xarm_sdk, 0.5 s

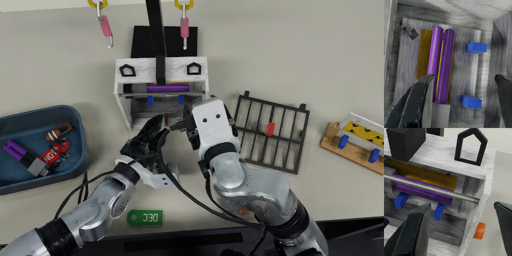R 350 -29 174, 93 20 -30, 24 -96 11, 44. L 349 47 93, 83 -53 -14, -21 -7 -97, 41. Camera 64 3 709, 41 -2 -91, -6 -100 0
right.set_servo_cartesian([349.5, -29.4, 174.0, 160.2, -71.2, 32.8])
right.set_gripper_position(467)
left.set_servo_cartesian([349.3, 46.7, 93.0, -98.3, -9.8, -121.1])
left.set_gripper_position(439)

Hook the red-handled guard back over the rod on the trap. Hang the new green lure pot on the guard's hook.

right.set_servo_cartesian([338.8, -92.6, 147.6, 155.6, -63.5, 50.6])
right.set_gripper_position(472)
left.set_servo_cartesian([323.8, 23.7, 85.1, -107.5, -22.7, -119.6])
left.set_gripper_position(444)
